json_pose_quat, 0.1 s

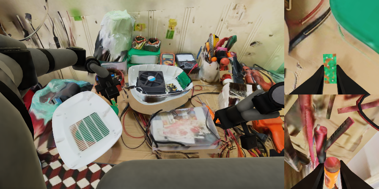R 361 -240 17, 31 13 -94, -30 95 3, 23. L 482 189 13, -27 -18 -95, -45 89 -4, 18. Base. Camera 63 62 500, 69 -1 -73, -2 -100 -1
{"right": {"position": [0.361, -0.240, 0.017], "rotation": [0.167, -0.148, 0.974, 0.040], "gripper": 0.023}, "left": {"position": [0.482, 0.189, 0.013], "rotation": [0.154, 0.225, -0.960, 0.057], "gripper": 0.018}, "base": [0.000, 0.000, 0.000]}

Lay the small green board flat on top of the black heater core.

{"right": {"gripper": 0.000}, "left": {"position": [0.483, 0.185, 0.011], "rotation": [0.154, 0.228, -0.960, 0.058], "gripper": 0.012}}
